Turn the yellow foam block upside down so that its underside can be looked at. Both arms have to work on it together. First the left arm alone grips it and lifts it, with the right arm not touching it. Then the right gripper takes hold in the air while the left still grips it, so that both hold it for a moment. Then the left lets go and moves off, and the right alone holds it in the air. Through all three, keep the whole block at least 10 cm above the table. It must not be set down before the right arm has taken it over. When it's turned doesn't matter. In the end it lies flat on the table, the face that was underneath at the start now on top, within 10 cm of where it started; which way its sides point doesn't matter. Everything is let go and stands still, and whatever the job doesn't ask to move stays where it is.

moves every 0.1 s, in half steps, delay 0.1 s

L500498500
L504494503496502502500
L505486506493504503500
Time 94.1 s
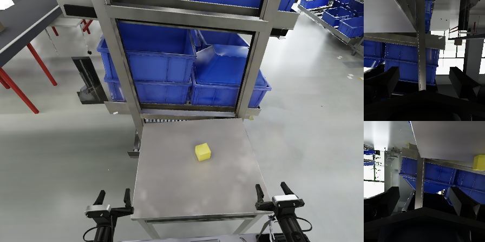C547 R584672324498521598400507496085 L432673320493516598400500493084

L510474511489508505500
L517458517486512507500
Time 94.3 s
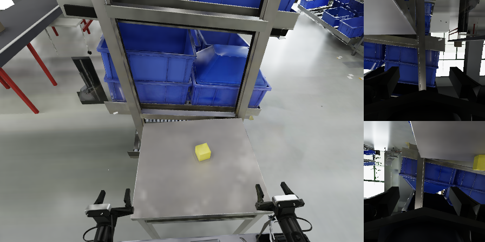C547 R584672324498521598400507496085 L432673320493519598400500493084

L524448522482516508500
L528446531479518512500
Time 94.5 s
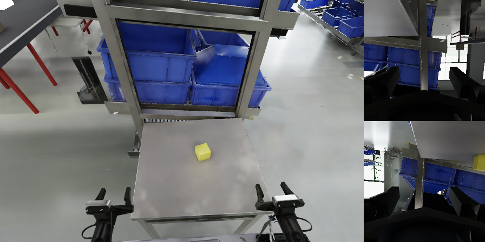C547 R584672324498521598400507496085 L433670321496523597400499496084

L534444539476522515500
L543444549475526516500
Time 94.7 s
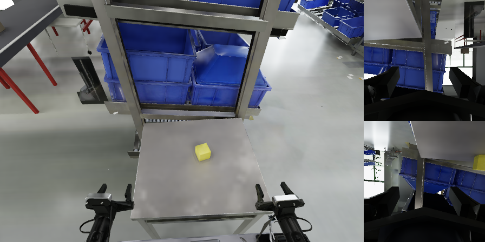C547 R584672324498521598400507496085 L435667323500529596400496501084

L553446557475530516500
L564448565473534517500
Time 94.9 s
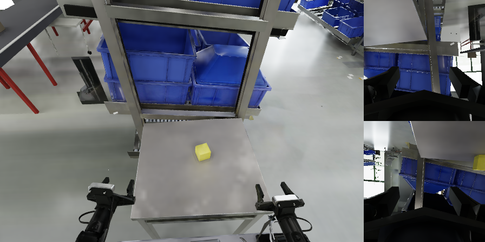C547 R584672324498521598400507496085 L439663327505537593401492509084

L576454573472540515500
L589460578472544515500
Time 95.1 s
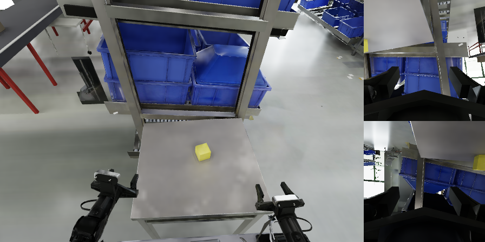C547 R584672324498521598400507496085 L443659332511545589402488518084

L602468581474548514500
L613478582475550512500
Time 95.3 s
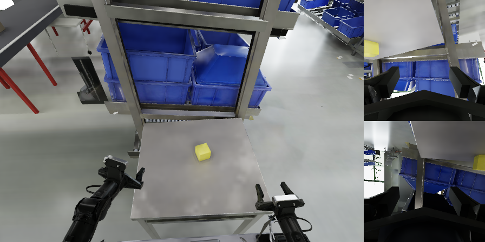C547 R584672324498521598400507496085 L452656341521556580407486534084

L622486578476552511500
L631494573477554508500
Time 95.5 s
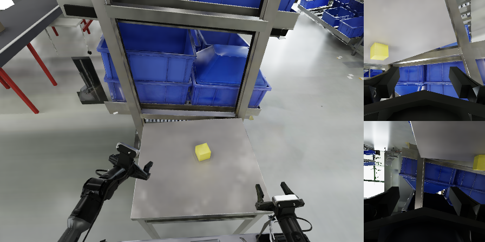C547 R584672324498521598400507496085 L458656347527562574412486544084

L638504564479556507500
L640508554482556504500
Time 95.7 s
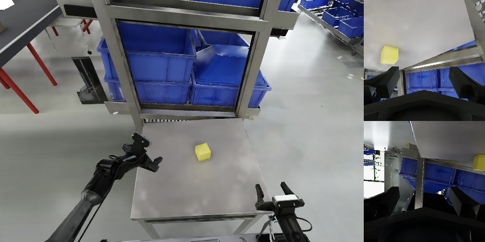C547 R584672324498521598400507496085 L468659354535569564419487558084

L640514540484556503500
L639514528487554500500
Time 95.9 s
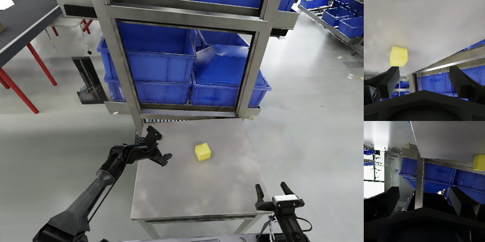C547 R584672324498521598400507496085 L478662361541574554429489569084

L633514515488552497500
L625510503490548493500
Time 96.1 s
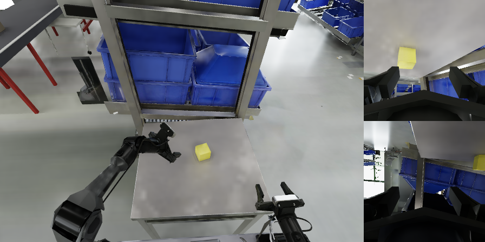C547 R584672324498521598400507496085 L489667365546577544439491579084

L614504493492544493500
L601494484493540490500
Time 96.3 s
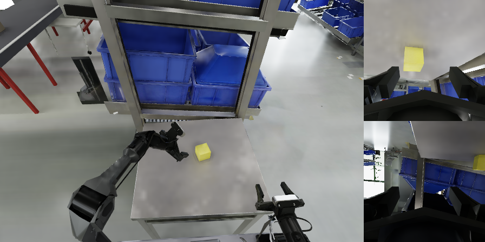C547 R584672324498521598400507496085 L497672368550579535449494586084

L585484478495536489500
L567472473497528488500
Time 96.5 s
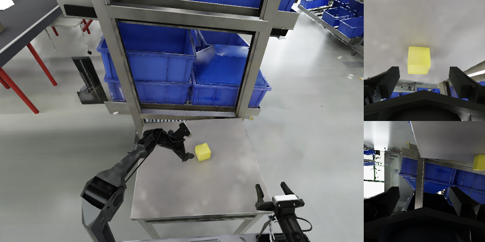C547 R584672324498521598400507496085 L506678370554580527459497591084

L547458469499522487500
L531446468499514489500
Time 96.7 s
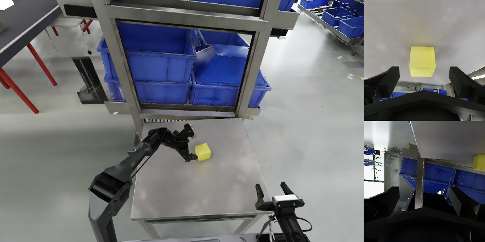C547 R584672324498521598400507496085 L508680370555580524462498592084

L522438467501510488500
L518434467501508488500
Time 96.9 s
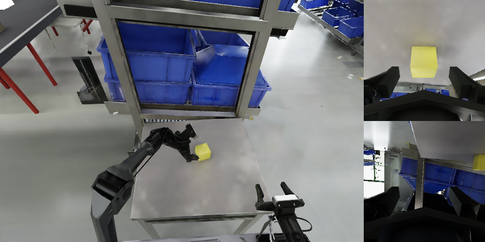C547 R584672324498521598400507496085 L510681370555580523464498593084

L515436466501508488500
L513436467501508488500
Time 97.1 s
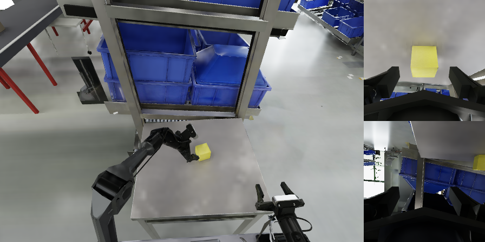C547 R584672324498521598400507496085 L510681370555580523464498593084

L513436467501508488500
L511440473502508490500
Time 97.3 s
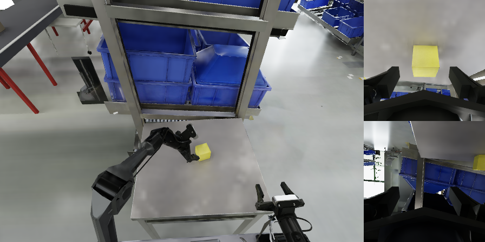C547 R584672324498521598400507496085 L510680369556580522465499594084

L509452481503506492500
L504472489
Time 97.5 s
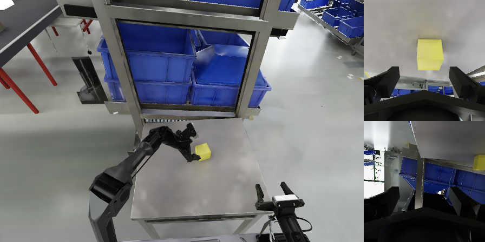C547 R584672324498521598400507496085 L511675367559578521466500594084

L500490496
hold
